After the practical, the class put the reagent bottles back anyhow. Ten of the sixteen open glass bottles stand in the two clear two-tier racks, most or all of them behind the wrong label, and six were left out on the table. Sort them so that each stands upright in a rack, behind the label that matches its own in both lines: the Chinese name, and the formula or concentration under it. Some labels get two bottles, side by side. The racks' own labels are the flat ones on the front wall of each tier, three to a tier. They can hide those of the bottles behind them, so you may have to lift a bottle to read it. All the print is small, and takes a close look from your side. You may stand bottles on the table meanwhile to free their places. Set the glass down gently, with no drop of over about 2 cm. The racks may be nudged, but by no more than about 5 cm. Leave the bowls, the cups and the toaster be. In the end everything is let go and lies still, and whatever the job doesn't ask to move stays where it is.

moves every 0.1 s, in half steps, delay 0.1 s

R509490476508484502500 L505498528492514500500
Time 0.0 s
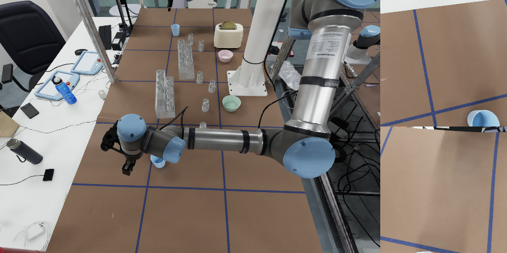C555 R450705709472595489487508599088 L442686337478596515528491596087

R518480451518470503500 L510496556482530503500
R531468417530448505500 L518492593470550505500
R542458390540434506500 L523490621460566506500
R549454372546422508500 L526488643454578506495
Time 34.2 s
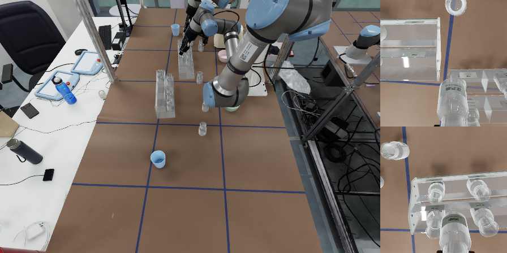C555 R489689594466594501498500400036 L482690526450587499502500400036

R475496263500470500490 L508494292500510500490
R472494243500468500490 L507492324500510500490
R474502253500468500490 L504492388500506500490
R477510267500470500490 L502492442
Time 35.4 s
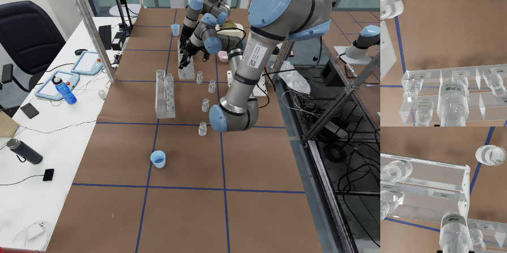C555 R483696543466594493521500402036 L483689495450587502496500400036

R502504500
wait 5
R500538500
R500574500
R500604500
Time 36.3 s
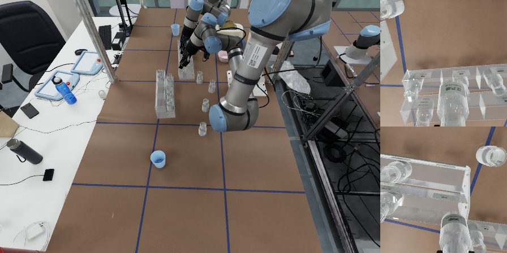C555 R483698543466594493521500402036 L483689495450587502496500400036

R500620500
R500606502
R500586502
R500558502
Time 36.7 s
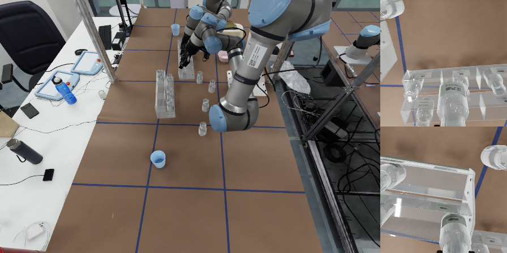C555 R483711543466594493521500402036 L483689495450587502496500400036

R500534502
R498518500500502500514
R498508500500502500507
R498504500500502500507
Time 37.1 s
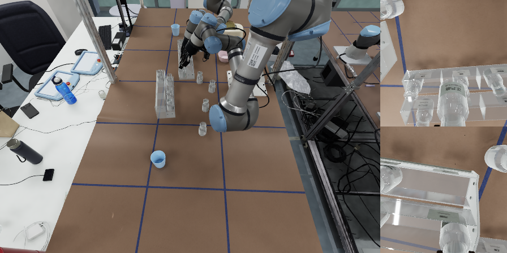C555 R483716543466594493521500402036 L483689495450587502496500400036

R500502500500500500507
hold
hold
hold
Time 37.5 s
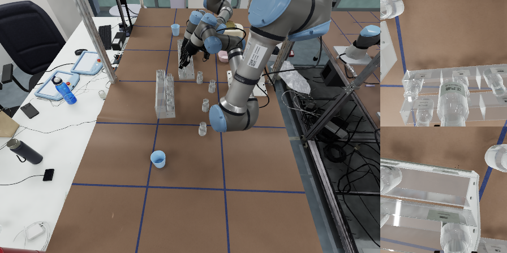C555 R483716543466594493520500402043 L483689495450587502496500400036

hold
R500462504
R500426506
R499392526
R496368542500502500500
R495392588500506500500 L497494538
R495422626500510500500 L497490576
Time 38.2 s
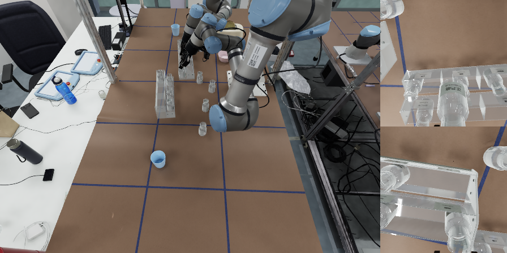C555 R483706545466594493520500402043 L483689495450587502496500400036

R495464676500514500500 L495484630
R496496712500516500500 L495478670
R495510730500516500505 L496474704
R495514736500516500505 L495470728
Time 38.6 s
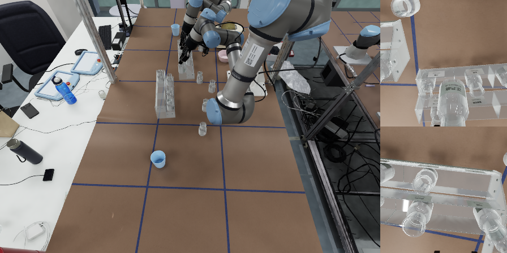C555 R482700564466594495516500401043 L483688508450587502496500400036

R497514728500516500506 L495468734
R496512718500514500506 L495468734
R497508684500512500500 L496478716
R498504654500510500500 L498486698
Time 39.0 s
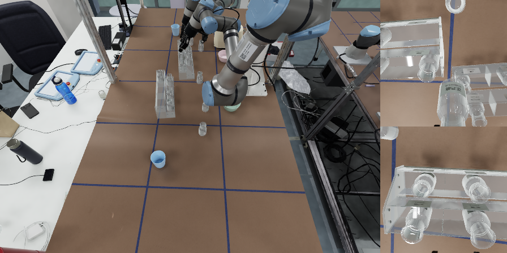C555 R482702592466594497509500400048 L482685535450587502496500400036

R500500596500506500500 L498512652
R500498550 L500532610
R499498520 L500536558
R498496506 L501534520
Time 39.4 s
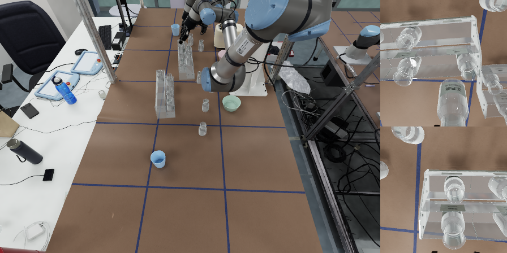C555 R482703606466594498506501400049 L481686554450587501496499400036

L502522502
L502514496
L502510494
L502506496
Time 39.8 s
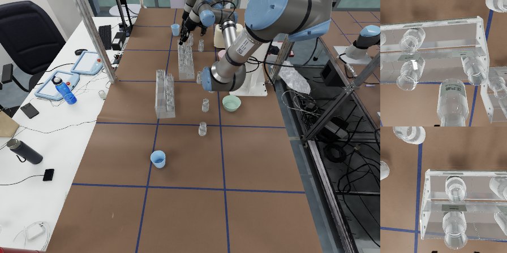C555 R482703606466594498506501400049 L481689556450587502496500400036

hold
hold
hold
hold
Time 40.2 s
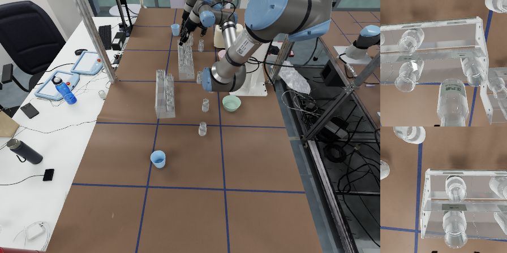C555 R481703606466594498506500400049 L482689556450587502496500400036

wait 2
R494528496
R486554495
R484576495
R484590495
R492580496
R498564498
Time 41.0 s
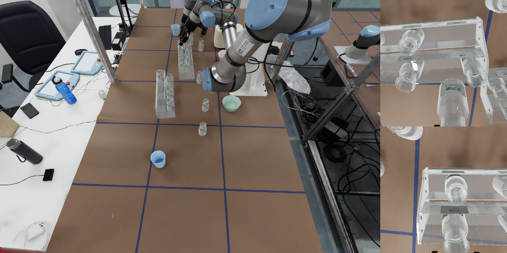C555 R480710606466594498506500400049 L482689556450587502496500400036

R500544500
R502526502
R502516502500500500460
R502510502500500500460
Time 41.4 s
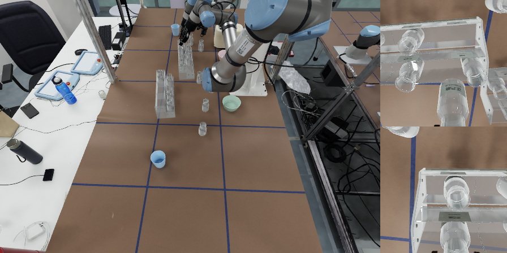C555 R479715605466594498506500400049 L482689556450587502496500400036

R502508500500500500460
R502506500
R502506500500500500464
R502506502500500500464
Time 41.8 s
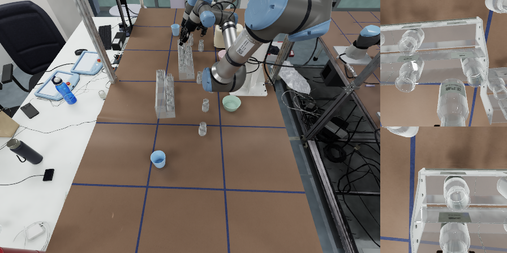C555 R479716605466594498506500400037 L482689556450587502496500400036

R502464502500500500464
R504422502
R504372504
R500330504
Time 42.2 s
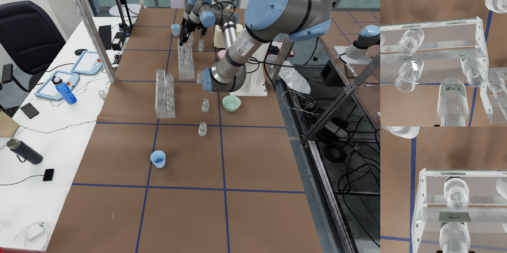C555 R480713605466594498506500400037 L482689555450587502496500400036

R501330518
R503344534
R507392580500504500490
R511436620500508500490
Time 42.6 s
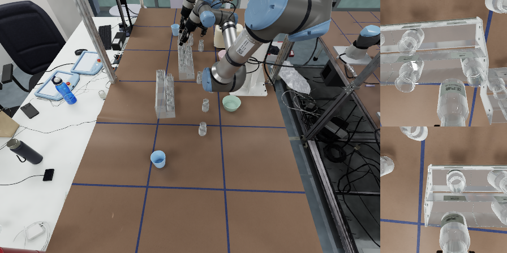C555 R480694607466594498506500400037 L482689555450587502496500400036

R515472674500510500490 L496498542502504500490
R518496711500512500490 L493496584502508500490
R519502725500514500490 L492494642502514500490
R519502729500514500490 L489494689500518500490
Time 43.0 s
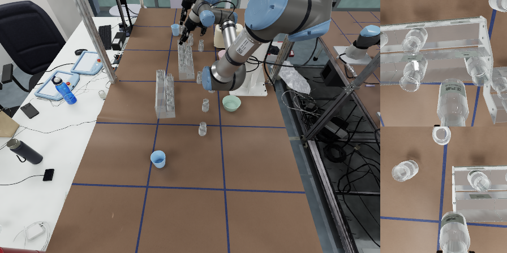C555 R481689626466594500502500400037 L481689559450587502495500400036

R518500699500512500490 L491494723500522500490
R515500670500510500490 L489494743500526500490
R510498608 L491502733500524500490
R506498556 L490510717500524500490
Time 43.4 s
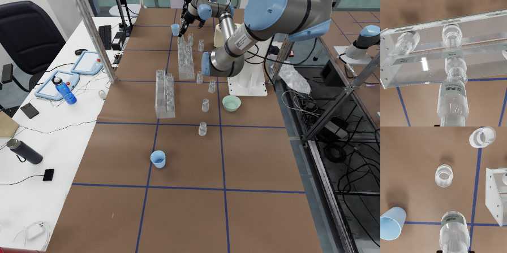C555 R483689650466594501497500400037 L479689584451587507487500401036

R503498522 L494534662500518500490
R502498506 L496556614500512500490
L500554558500506500490
L503544516
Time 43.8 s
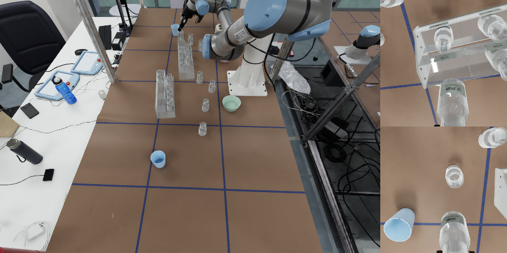C555 R483689655466594502496500400037 L478692606451587510479500402036

L504528500
L504516494
L504514492
L502510494
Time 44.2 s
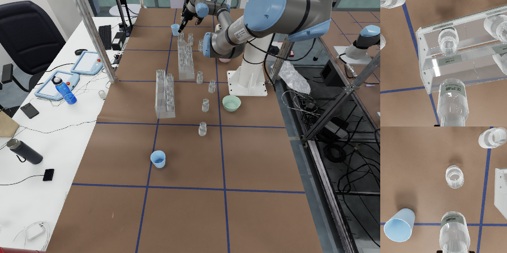C555 R483689655466594502496500400037 L478695607451587511478500402036

L502506496
L502504498
hold
hold
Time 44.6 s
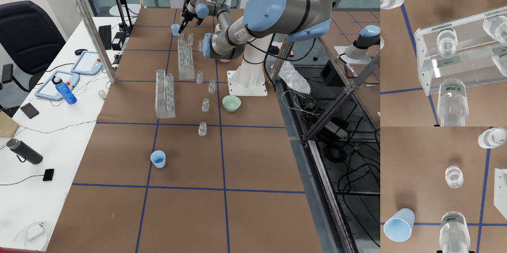C555 R483689655466594502496500400037 L478696607451587511478500402036

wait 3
L498524500
L498546500
L498560500
L500568500
L500568498
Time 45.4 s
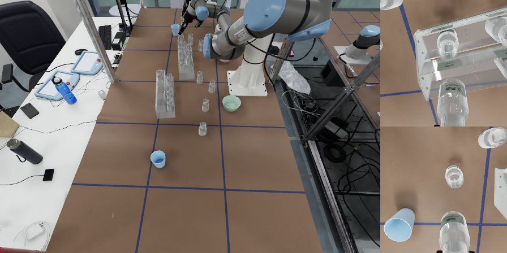C555 R483689655466594502496500400037 L478699607451587511478500402036

L500566498
L500564498
L500562498
L500560498
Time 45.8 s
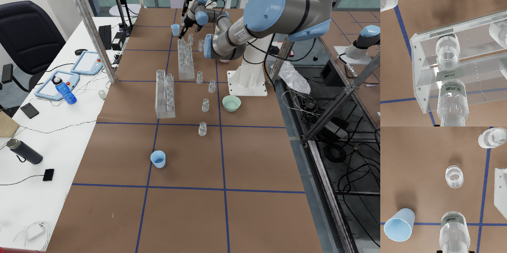C555 R483689655466594502496500400037 L478708607451587511478500402036

L500556498
L500540500
L500524502
L500510504500498500514
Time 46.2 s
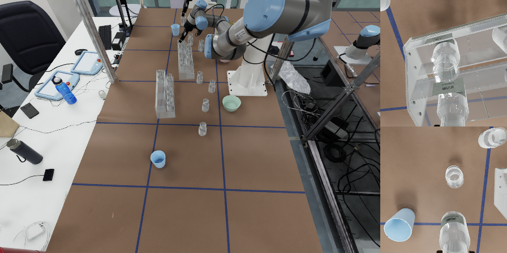C555 R483689655466594502496500400037 L478715606451587511478500402036

L500502504502500500512
L502502502500500500512
L502502502500500500512
L502502500500500500511
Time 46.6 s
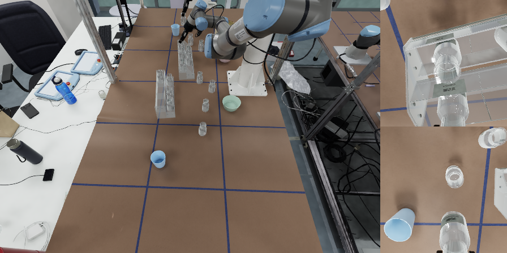C555 R483689655466594502496500400037 L478716607451587511478500402043

hold
hold
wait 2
L498460492
L497424484
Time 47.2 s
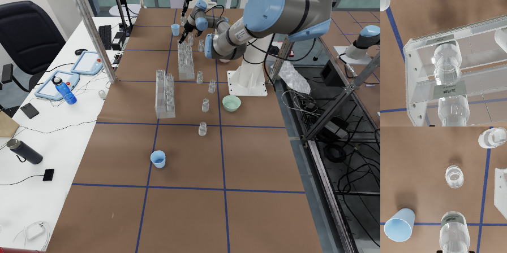C555 R483689655466594502496500400037 L479716607451587511478500402048

R498496458500498500490 L494404444500498500500
R499492416 L488396408500496500500
R499488358500494500490 L486428352500490500500
R497482314500494500490 L482464305498488500500
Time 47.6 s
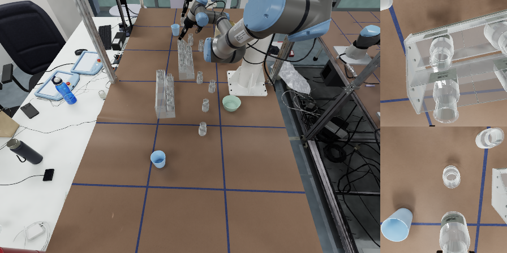C555 R483689651466594502496500400037 L478706602451586511479501402048

R497480278500492500490 L481496269498484498500
R499478258500492500490 L478514247498484498500
R500476252500492500490 L478520241500484498500
R500476252500492500490 L478520241500484500500
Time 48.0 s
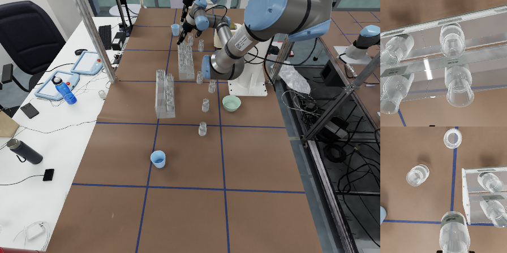C555 R482687627466594501499500400037 L476703577451587508485500401048

R502476254500494500490 L480518243500484500500
R501476256498494500490 L480516245500486500500
R501478260500494500490 L480514247500486500500
R501478260500494500490 L480514249500486500500
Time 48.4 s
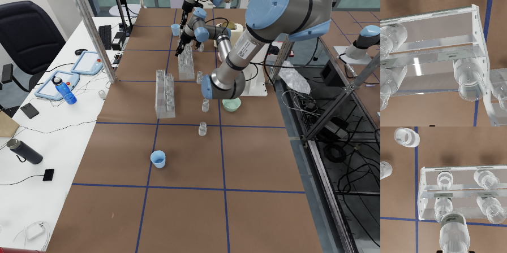C555 R482684597466594500502500400037 L474706547450587505491501400048

R501484270500494500490 L480514249500484500500
R501490278500494500490 L480514249500484500500
R501520316 L480512251500484500500
R500548352 L480512251500486500500
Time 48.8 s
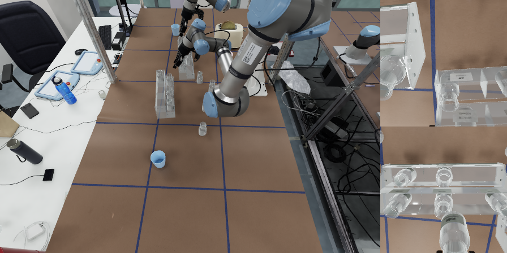C555 R482683569466594499505500400037 L471708517450587502497501400048

R500582406 L480512251500486500500
R502608448 L480512253500486500500
R501586480 L481518263500486500500
R502560500 L483522272500486500500
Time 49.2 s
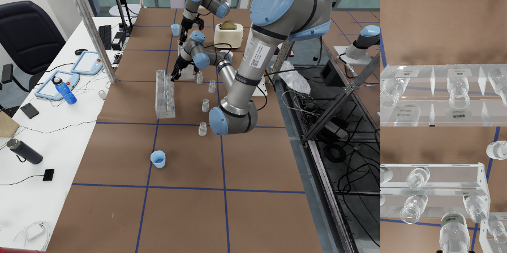C555 R482691556466594498506500400037 L469709487450587499503501400048

R502534508 L487540318500488500500
R500516508 L491554360500490500500
R500506506 L495550422500494498500
R500504502 L497542472500498498500
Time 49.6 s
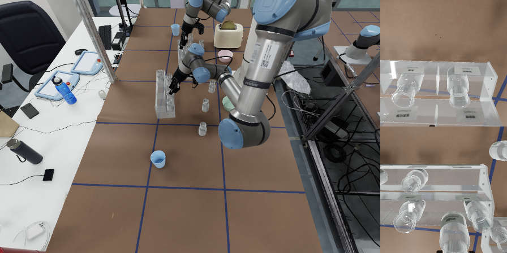C555 R482696556466594498506500400037 L467713464450586497508501400048

L500528494
L500518504
L500510506
L500506504
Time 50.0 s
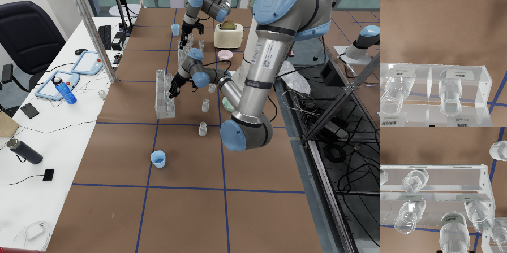C555 R482697556466594498506500400037 L467717462450587496508501400048

L500504502
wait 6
R500512502 L486526499
R502526506 L474552497
R500538504 L470572497
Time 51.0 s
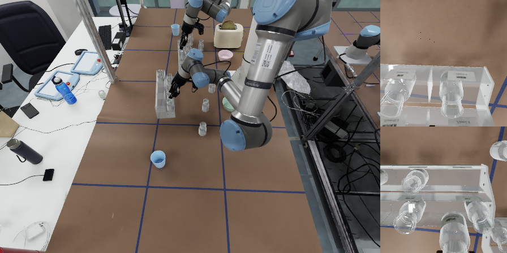C555 R482697556466594498506500400037 L467719462451587496508501400048

R500546504 L470584495
R500550502 L480574497
R500554500 L492562498
R500568500 L498540500
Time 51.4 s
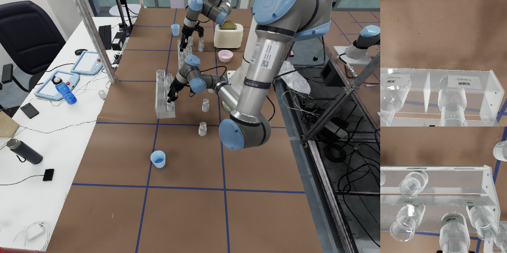C555 R482702557466594498506500400037 L463728462451587497508501400048

R500580500 L500522500
R500578500 L500510500500500502460
R500574500 L500504500500500502460
R500552500 L500502500500500502460
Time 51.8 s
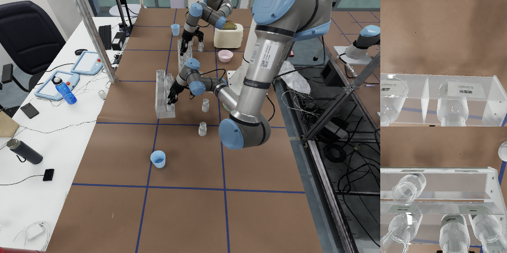C555 R482711556466594498506500400037 L463731462451587497508501400048

R500534500
R500518500500500500514 L500502498498500500464
R500510500500500500507 L500502498498500500464
R500506500500500500507 L500458498498500500464
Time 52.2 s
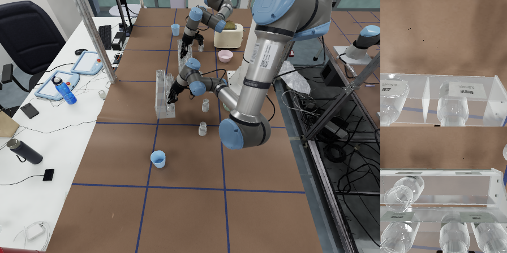C555 R482716556466594498506500400037 L463731462450587497508501400036

R502504502500500500507 L500412496
L504358498
L506316500
L518316499
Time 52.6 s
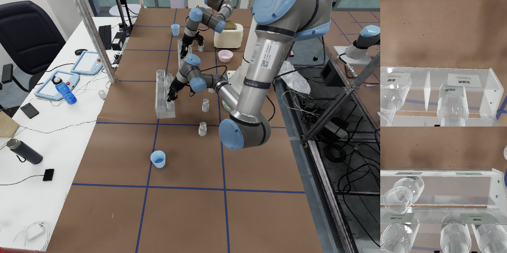C555 R482716557466594498506500400043 L463723462450587496508500400036

L530328501
L528382501
L520434501
L512468502
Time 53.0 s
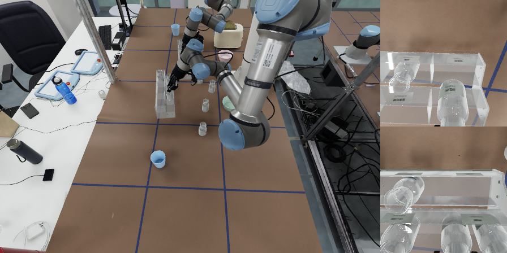C555 R482716557466594498506500400043 L466704462450587496508500400036

L506488500
L502496500
hold
hold
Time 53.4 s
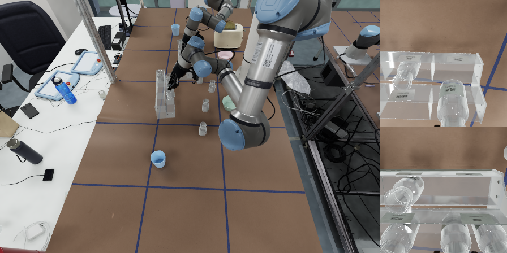C555 R482716557466594498506500400043 L467702462450587496508500400036

R504468508 L513490538
R511436518 L525484575500504500490
R532424549 L543472628502506500490
R551424582 L555466670502510500490
R577464617500500500505 L566460702502510500490
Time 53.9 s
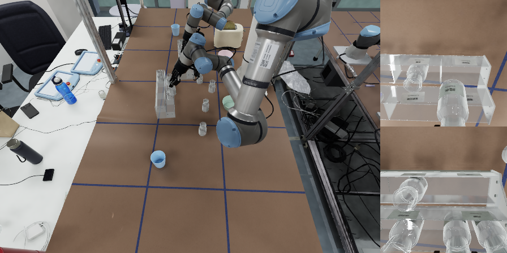C555 R484711559466594498506500400043 L470700470450587496507500400036

R596504644500500500505 L573456721500512500490
R587544631500500500508 L575456727500512500490
R574568607500500500508 L577456727500512500490
R544560560 L574456717500510500490
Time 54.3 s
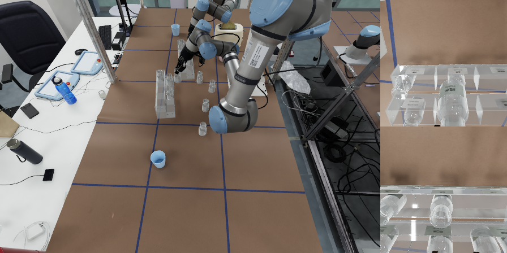C555 R494710574466594498506500400048 L478696495450587499502500400036

R517546521 L570458709500510500490
R504528502 L561464678500508500490
R498516496 L550470650500508500490
R496508496 L532480595
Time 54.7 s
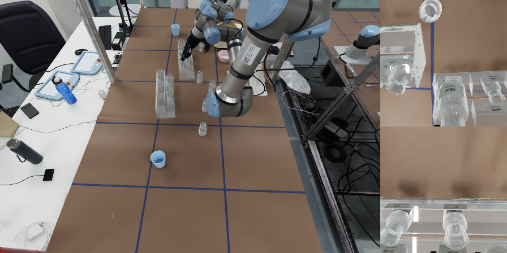C555 R498716579466594498506500400051 L486691520450587501498500400036

R498504496 L516488549
R498502496 L507494522
L502498506
hold
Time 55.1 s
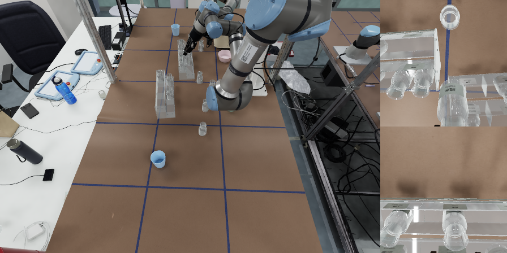C555 R497716579466594498506500400051 L489689528450587502496500400036

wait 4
R492526500
R486554499
R484574499
R484586499
R490576500
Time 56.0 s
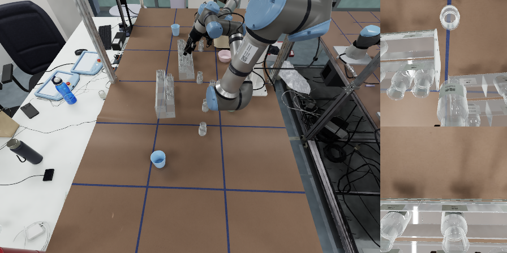C555 R496721578466594498506500400051 L489689528450587502496500400036

R496560500
R500540500
R502524502
R502512502500500500460
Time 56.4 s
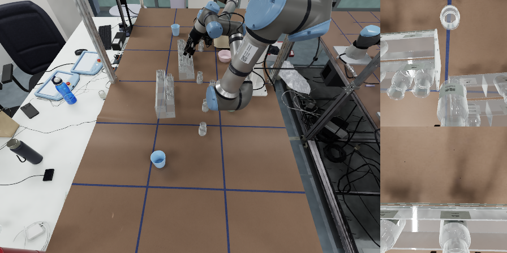C555 R495729578466594498506500400051 L489689528450587502496500400036

R502506502500500500460
R502504502500500500460
hold
R500502502500500500460
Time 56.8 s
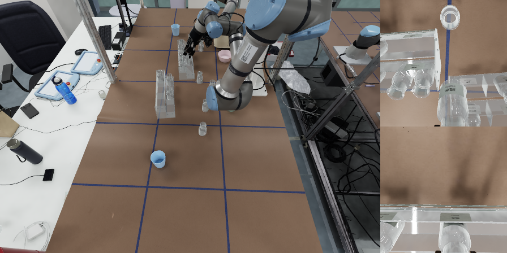C555 R495730578466594498506500400040 L489689528450587502496500400036

R500502502500500500460
R500458502500500500460
R500414502
R506362504
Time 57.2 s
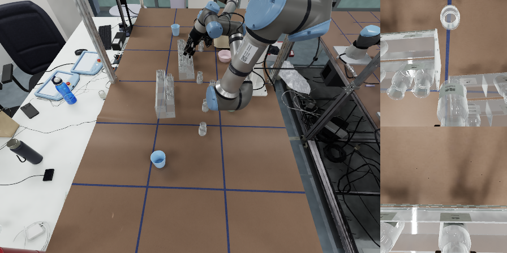C555 R495729578466594498506500400040 L489689528450587502496500400036

R508320502
R519322513
R529334525
R521372571500504500490 L485480531
